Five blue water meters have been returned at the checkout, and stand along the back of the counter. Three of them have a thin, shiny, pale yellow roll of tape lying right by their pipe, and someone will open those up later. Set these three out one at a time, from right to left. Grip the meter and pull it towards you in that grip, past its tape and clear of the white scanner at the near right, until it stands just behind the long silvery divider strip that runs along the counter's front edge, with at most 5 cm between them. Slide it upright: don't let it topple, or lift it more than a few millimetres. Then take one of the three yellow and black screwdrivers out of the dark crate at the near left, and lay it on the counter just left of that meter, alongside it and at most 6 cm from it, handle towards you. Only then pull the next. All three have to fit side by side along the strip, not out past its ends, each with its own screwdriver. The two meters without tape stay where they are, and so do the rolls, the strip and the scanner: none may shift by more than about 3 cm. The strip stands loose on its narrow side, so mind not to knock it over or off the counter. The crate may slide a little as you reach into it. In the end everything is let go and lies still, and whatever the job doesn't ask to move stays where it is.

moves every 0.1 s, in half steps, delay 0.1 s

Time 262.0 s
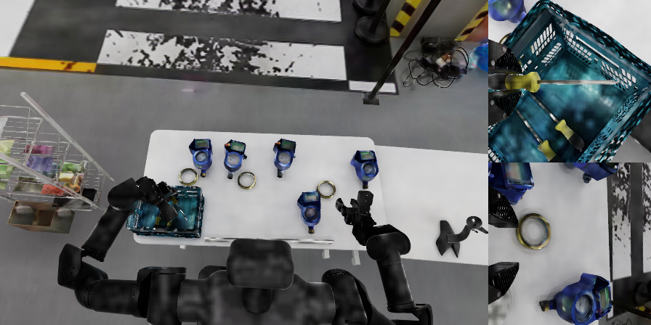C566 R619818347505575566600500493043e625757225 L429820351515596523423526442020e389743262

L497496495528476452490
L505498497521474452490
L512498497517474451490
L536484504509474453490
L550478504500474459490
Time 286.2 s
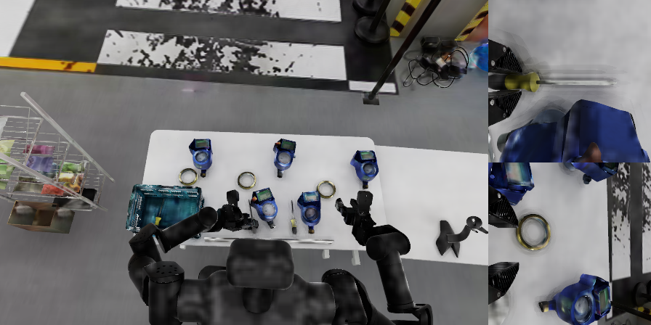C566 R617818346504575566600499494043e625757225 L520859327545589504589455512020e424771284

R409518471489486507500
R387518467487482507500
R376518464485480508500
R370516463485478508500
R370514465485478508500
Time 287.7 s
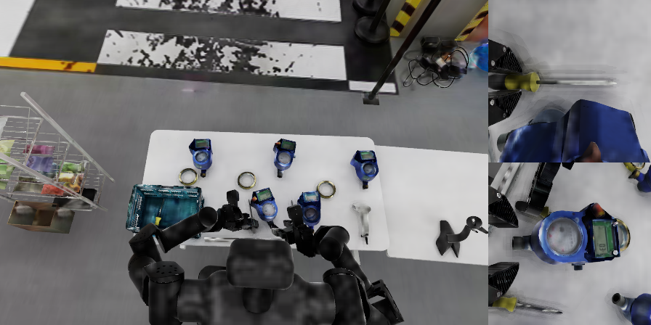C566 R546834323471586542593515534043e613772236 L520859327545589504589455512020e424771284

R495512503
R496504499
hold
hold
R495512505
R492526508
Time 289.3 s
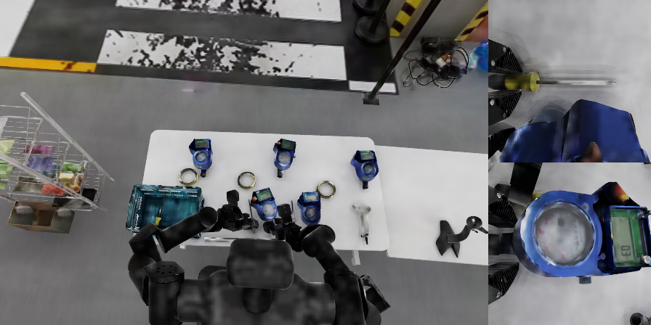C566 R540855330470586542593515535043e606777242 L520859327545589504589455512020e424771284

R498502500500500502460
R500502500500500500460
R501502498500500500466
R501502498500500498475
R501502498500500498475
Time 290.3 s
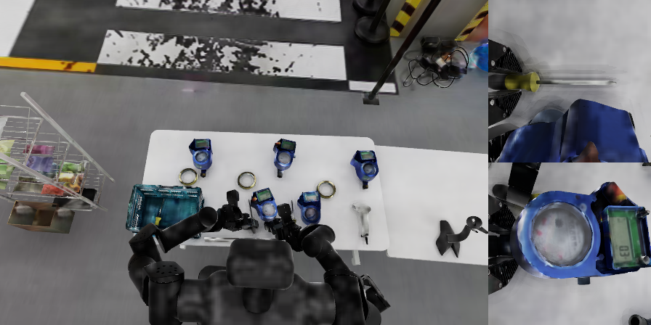C566 R539854330469585543592516535027e606777242 L520859327545589504589455512020e424771284

R502500493500504498490
R504498489500510500490
R503498485498516500490
R498498484498520500490
R494498485500522502490
R492498485500522502490
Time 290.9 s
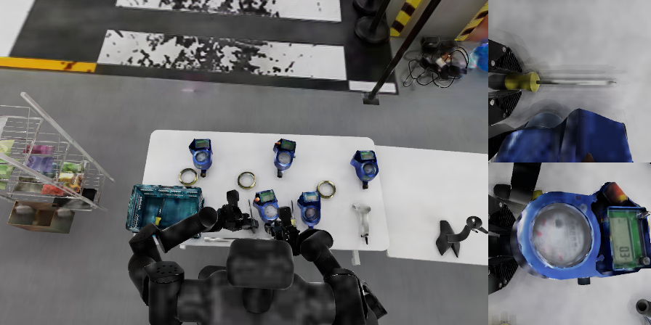C566 R540854328476586546596514524027e603778237 L520859327545589504589455512020e424771284

R490498486499522502490
R489500488499522502490
R489500490500520502490
R489500490500518502490
R489500490499514502490
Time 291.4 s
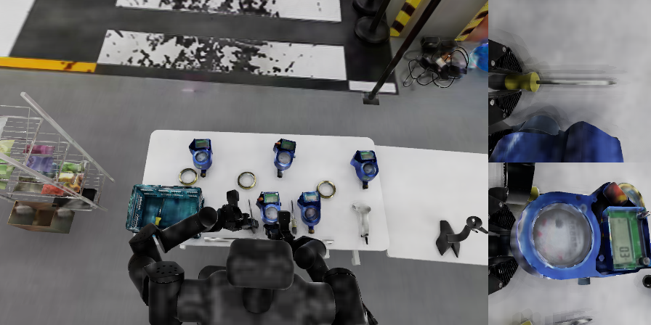C566 R539854326485585550599514505027e595780229 L520859327545589504589455512020e424771284

R490500492499510502490
R490500494
R493500496
R493500496
R493500496
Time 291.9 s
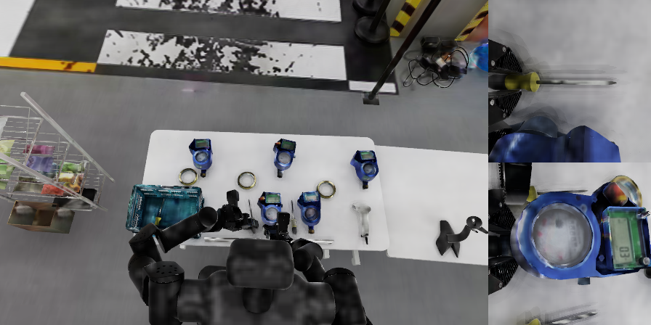C566 R539854325488585551599514499027e592780227 L520859327545589504589455512020e424771284

R493500496
R493500496
R493500496
R493500496
R495502497500500502518
R498502499500500502518
R498484490499500502516
R504466489500500500507
R506442482503496497500
R506430472505492495500
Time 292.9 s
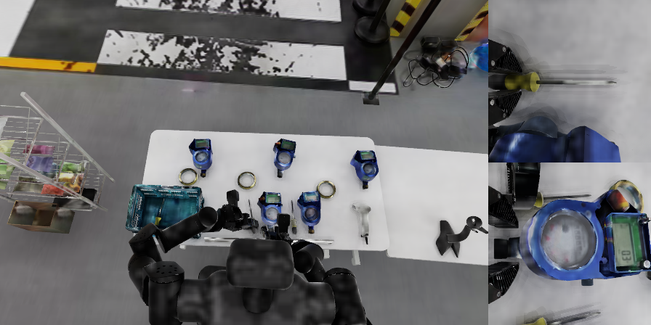C566 R539851322488586549599514500043e593779225 L520859327545589504589455512020e424771284

R514434474504490493500 L502498500500500500514
R523446478504488491500 L506496501500500500514
R554462495504494491500 L499482502500500500512
R578474508501502494500 L490468502500500500506
R593476529499510494500 L471456517503500503500
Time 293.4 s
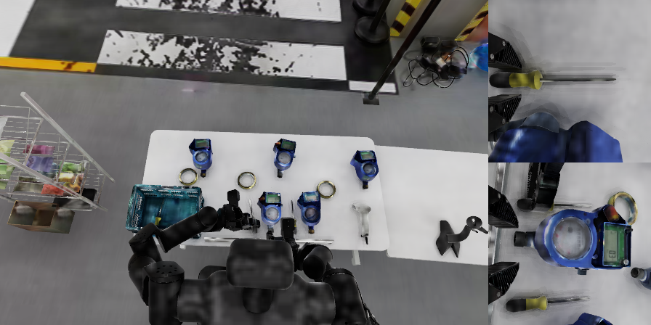C566 R546839316489586549599508508043e600775222 L520856327545589504589455512032e423770285

R593470546499512494500 L463446527503502505500
R583452571502512491500 L452452559509506510500
R577438589505512488500 L445464581512508516500
R579440588513512495500 L435470598511508520500
R593452579518512498500 L428468602511508522500
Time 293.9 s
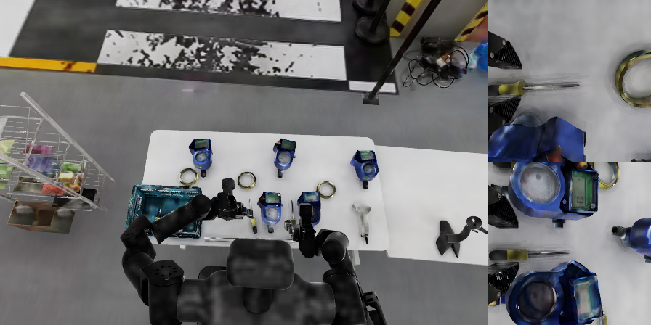C566 R565830328498587549600501501043e604775228 L509846339537593507593463505033e419764290

R600462550520510497500 L429464607511506522509e513468546
R596462532522508499500 L432462603511508520509e517468545
R571468514518506498500 L433464605511508520507
R553472508514504497500 L425466606513506521500
R530478507508502498500 L416472596515506521500
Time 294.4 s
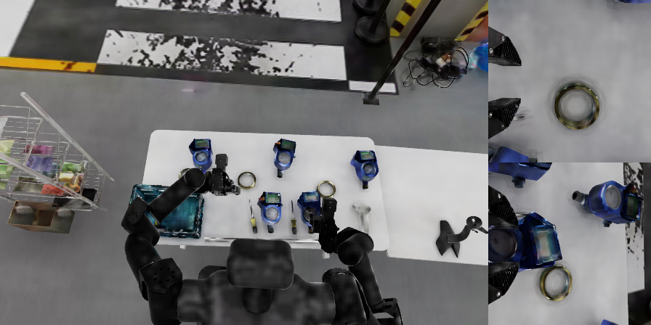C566 R586821338503578562600501495043e613769225 L492837364520597514598480494041e422755302

R524482507 L407480586515504521500
R510488506 L393482567518502516500
R505492505 L385482552520502514500
R499494504 L395492535519502510500
R499494504 L422496527516502506500
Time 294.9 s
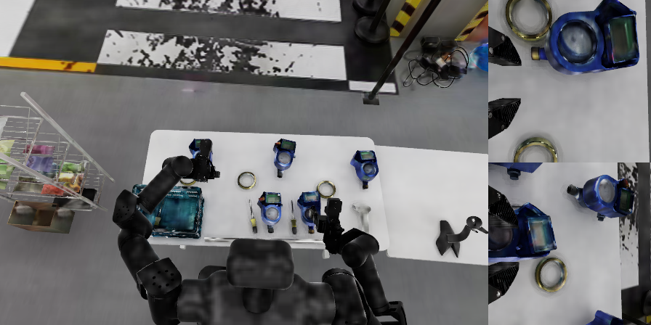C566 R589819338504577564600500494043e614767223 L467832383507595530599497489042e418747305

R499494504 L448514515509500504500
R499494504 L468526512505500503500e497514488
R501494504 L487528505e507516494
R501496504 L494524501
L499512502
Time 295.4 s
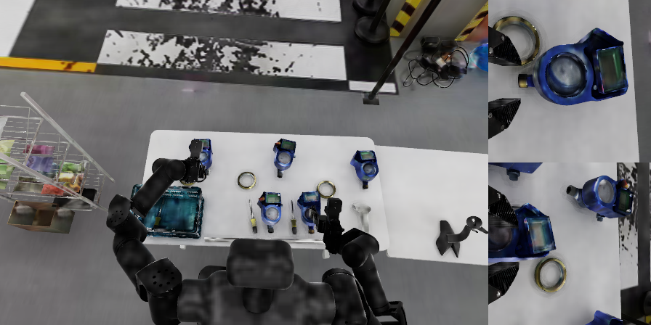C566 R589819338504577564600500494043e614767223 L457835387504593536599500488042e414747302

L498506499
L497504497
L499504496
L500504498
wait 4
L499514502
L501526506
L502548510500500502500
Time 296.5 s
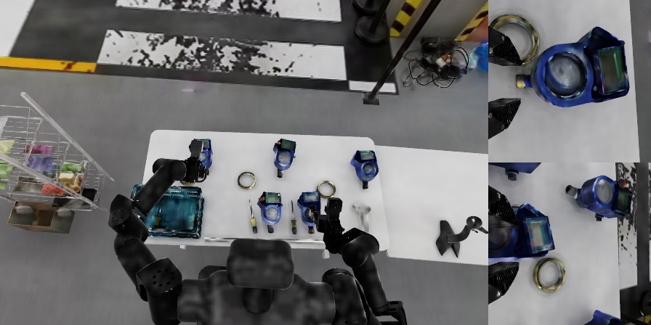C566 R589818339504577564600500494043e614767223 L457838388504593537599500488042e416748302

L504562516
L501564512
L497558513
L495546514
L498536511
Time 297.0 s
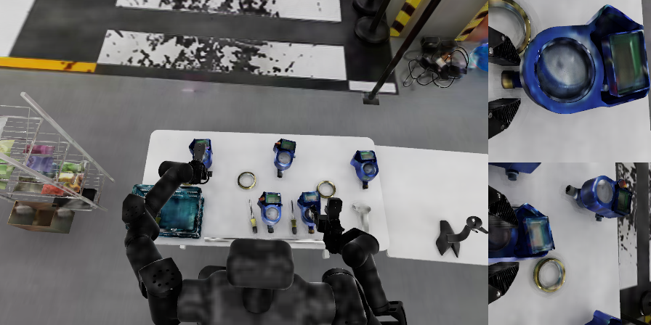C566 R589818339504577564600500494043e614767223 L458852392504593537599501488042e424752305

L496524509
L498518507
L497508505
hold
L494498501502500500460
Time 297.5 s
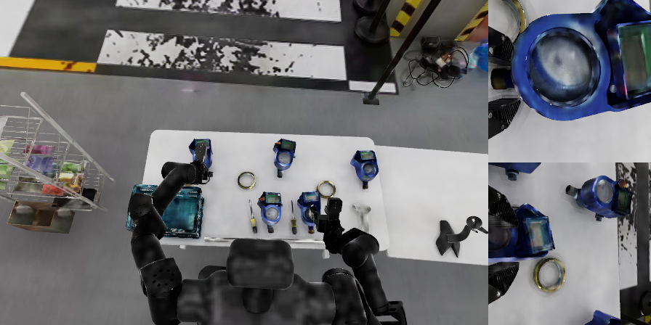C566 R589818339504577564600500494043e614767223 L458857393504593537599501488042e429753307

L494498501502500500460
L496500499500500500467
L500500500500500500473
L500500500500500500473
L500500500500500500473
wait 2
L504494499500494500490
L506490499500490500490
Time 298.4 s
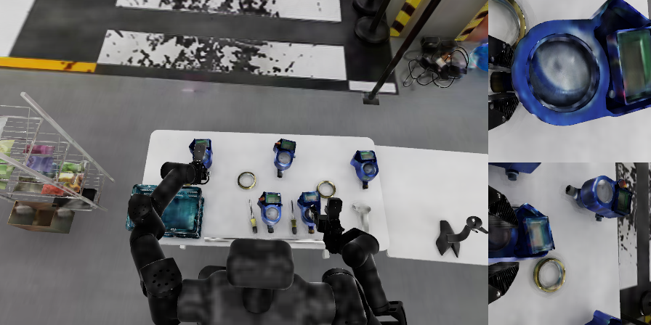C566 R589818339504577564600500494043e614767223 L457857393503593537599501489027e428753306

L512490499500482500490
L517492502502474500490
L521492503501470498490
L523492503501468498490
L523492501501468498490
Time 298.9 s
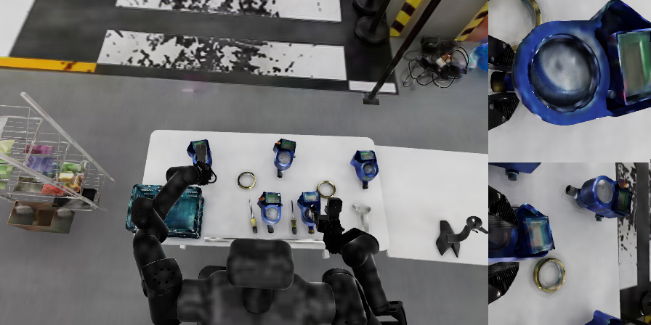C566 R589818339504577564600500494043e614767223 L460856392495593536600502510027e430757305

L524494498502468500490
L526494498502468500490
L528494495501468498490
L531494493501468498490
L533496490501468498490
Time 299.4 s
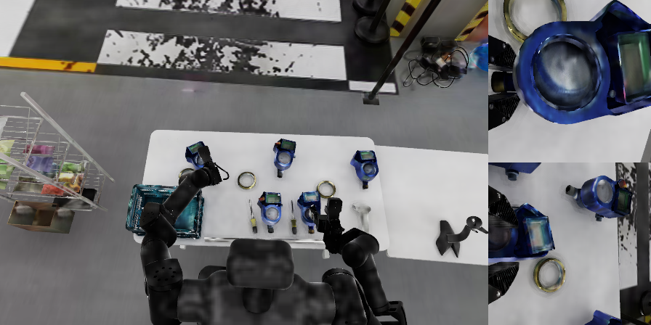C566 R589818339504577564600500494043e614767223 L465856390483593534592503538027e437762302

L540496486501468498490
L545496481501468498490
L557496472501470498490
L564496466501470496490
L570496457501478496490
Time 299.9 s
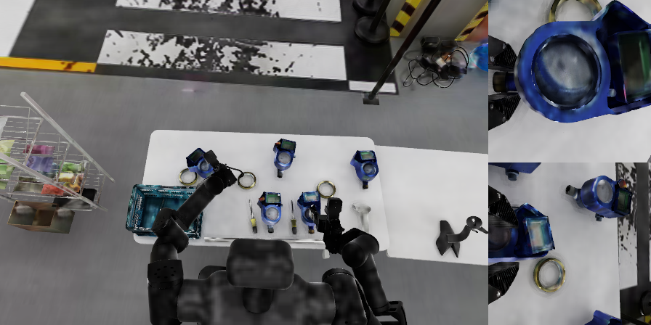C566 R589818339504577564600500494043e614767223 L474856385474592528577502564027e446768299

L572496450500484498490
L573496445500494498490
L573496445
L568496442501506498490
L568496439501510498490
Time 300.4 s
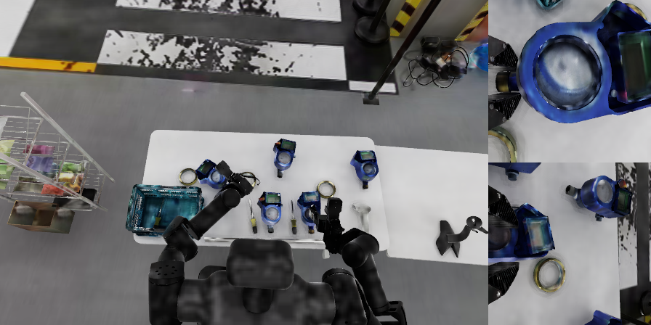C566 R589818339504577564600500494043e614767223 L488856371472593525571502571027e452774293

L565496435501516498490
L562494434500520498490e483510481
L551494430500526498490e470506485
L545496430500532498490
L535496432501534498490
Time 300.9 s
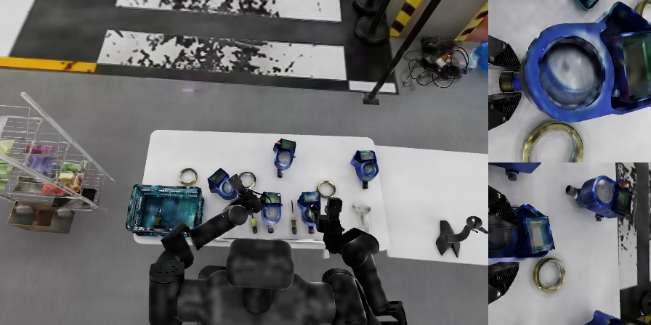C566 R589818339504577564600500494043e614767223 L501855355476593530581502559027e449777287

L530496435500534498490
L521498442500534498490
L516498445500534498490
L508498449500536498490
L506500449498536499490
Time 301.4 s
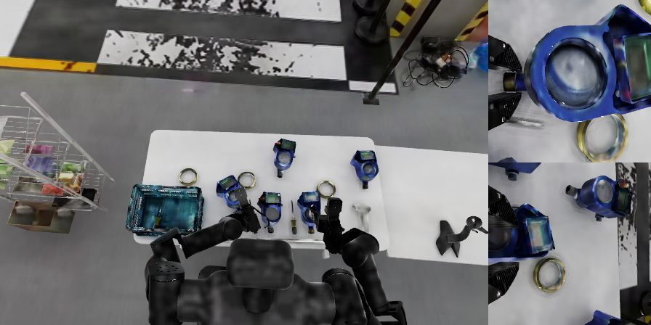C566 R589818339504577564600500494043e614767223 L504855342486592536594501533027e438777282

L503500452498534499490
L501500452498534499490
L495498454498536499490
L493498454498536500490
L492500457498534500490
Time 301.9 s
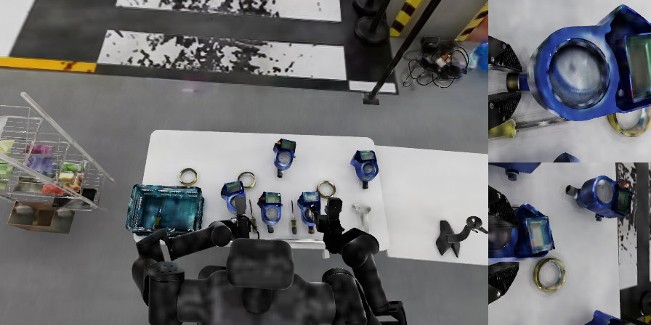C566 R589818339504577564600500494043e614767223 L503855333497592538600501504025e427774281

L490502459498534499476
L485506464498528500480
L484508469497522503482
L488508474496516501484
L494500491500510500500
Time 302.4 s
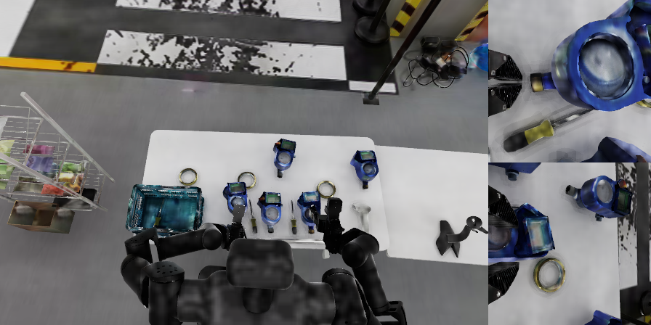C566 R589818339504577564600500494043e614767223 L500855325507593537598501480002e418769281

L496498499
L500500500500500500500
L500500500
hold
hold
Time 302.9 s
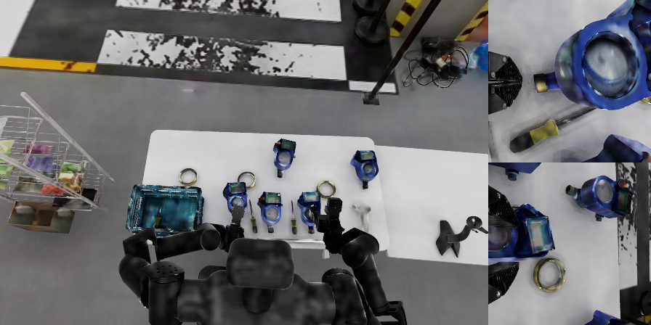C566 R589818339504577564600500494043e614767223 L499855324507593537598501478000e417768281

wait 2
L500500500500502500540
L500500500500502500540
L500500500500500500536
L500500502500500500517
L500500500500500500506
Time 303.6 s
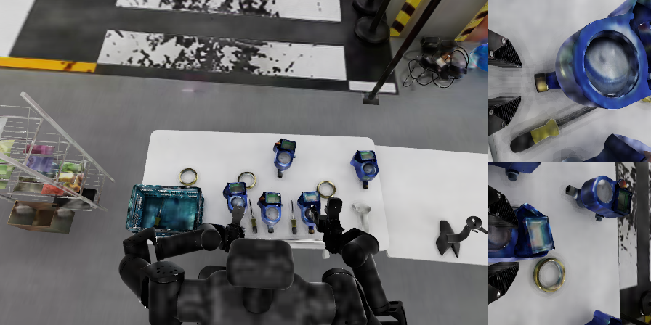C566 R589818339504577564600500494043e614767223 L500855324507593537597501478038e417768281

hold
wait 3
L503500503502494500500
L506502507504488499500
L509504512506480499500
L510504516507476496500
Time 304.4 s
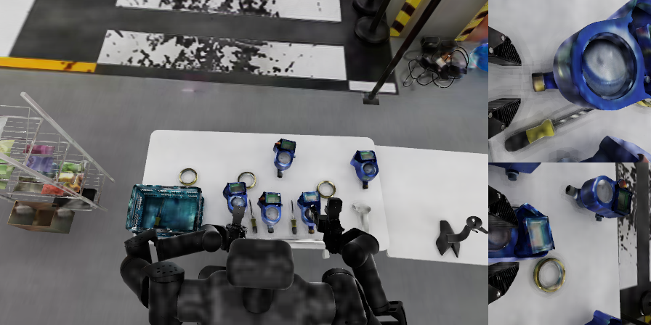C566 R589818339504577564600500494043e614767223 L500855325506592539599501483042e419770280

L508506527505484497500
L505506536502492500500
L501502545
L502500545
L500502533
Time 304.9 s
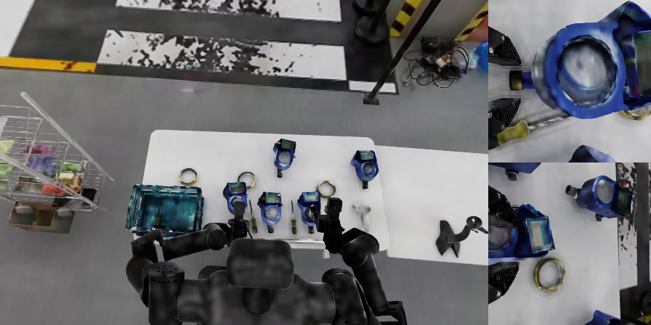C566 R589818339504577564600500494043e614767223 L502857333503591542600500493042e423772281

L500500527
L499500513
L499500506
L500500502500500500460
L500500502500500500460
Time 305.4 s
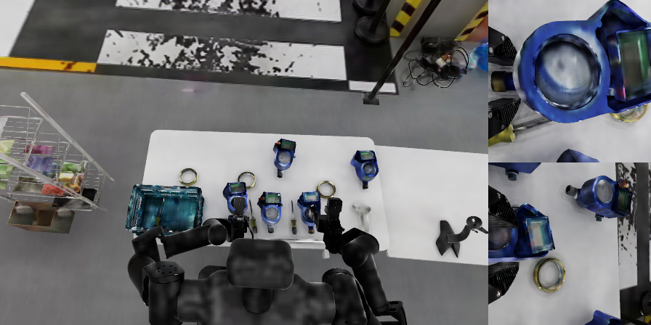C566 R589818339504577564600500494043e614767223 L502857337503591542600500493037e424772283

L500500502500500500468
L502500501500500500473
L502500501500500500473
L502498501500500500473
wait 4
L501494494
L499486488500504498490
L498486467500508498490
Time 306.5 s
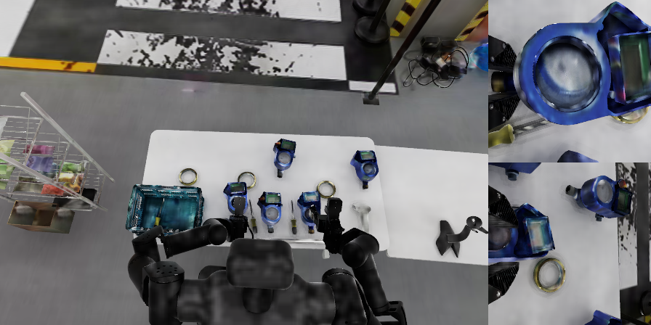C566 R589818339504577564600500494043e614767223 L502857336503591542600501493027e424772282

L498490457502510500490
L501494454500508500490
L502494456500508498490
L501496469500506498490
L502498475500504498490
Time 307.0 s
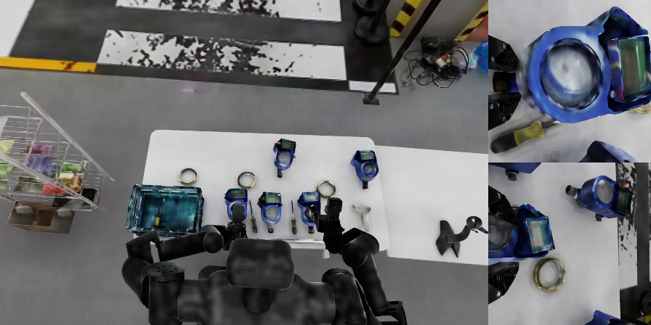C566 R589818339504577564600500494043e614767223 L501855327505591542599500486027e419771279

L503498487
L502500491
L501500496
L501500496
L501500496
L501500496
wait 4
L500500500500502500516
L500500500500502500516
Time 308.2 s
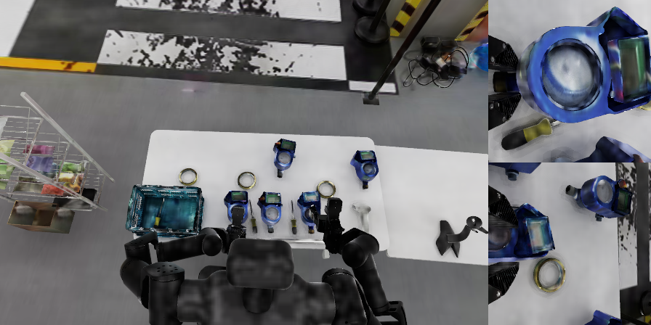C566 R589818339504577564600500494043e614767223 L501855325507591542599500485027e418770278

L499484496500500500514
L492470494500498502507
L483448488500500498500
L473436484497500495500
L450424487492502492500
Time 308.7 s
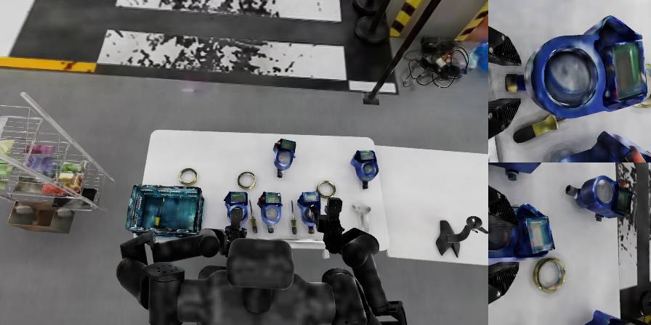C566 R589818339504577564600500494043e614767223 L499848321508591540599498484042e413767278

L434418491485506489500
L423404504481514498500
L431392510479520505500
L433388520481522507500
L427392522481524509500
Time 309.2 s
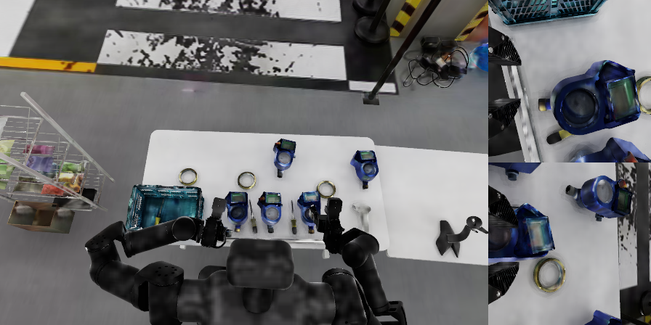C566 R589818339504577564600500494043e614767223 L483827316513597519596492474042e397748279

L416412520488520509500
L411432521494516508500
L397464516500506508500
L388484523506498509500
L379506527509488510500
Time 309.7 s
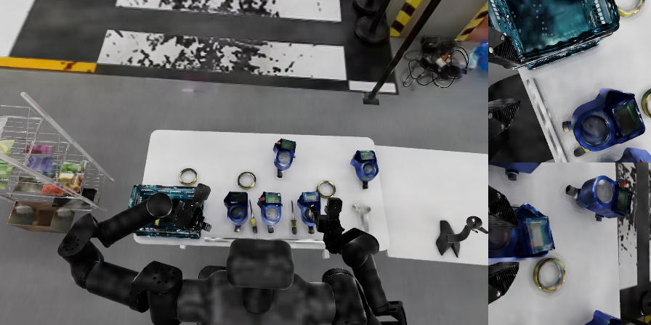C566 R589818339504577564600500494043e614767223 L461810318509599508592495461042e389731278

L378518533511480510500
L379524535509476510500
L381524537506476509500
L379518535496480507500
L374508532487482507500
